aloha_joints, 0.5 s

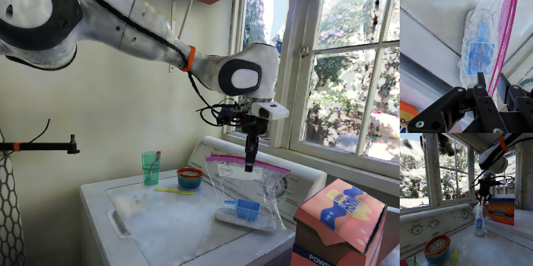R joints 5 34 -16 -74 18 113 33, 752 -55 212, 13 12 -98, 73 66 18, 18. Camera 260 -487 414, 56 81 -17, 83 -56 8
[0.085, 0.588, -0.278, -1.292, 0.320, 1.974, 0.576, 0.21]

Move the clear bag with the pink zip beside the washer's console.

[0.087, 0.575, -0.277, -1.334, 0.342, 2.028, 0.566, 0.00]
